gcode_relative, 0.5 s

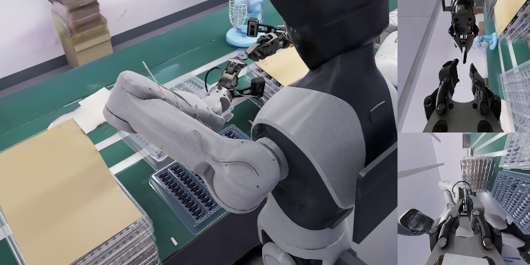R 427 -194 378, 14 99 -7, 2 -7 -100, 8. L 406 -128 371, 46 -89 8, 2 -7 -100, 23. Camera -251 548 1061, 53 -41 -74, -61 -79 0

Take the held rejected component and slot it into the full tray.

T1 G91 G1 X0.0 Y0.0 Z0.0 A0.0 B0.0 C0.0 S0.0
T2 G91 G1 X16.4 Y-31.2 Z3.3 A0.0 B0.0 C-0.1 S24.6
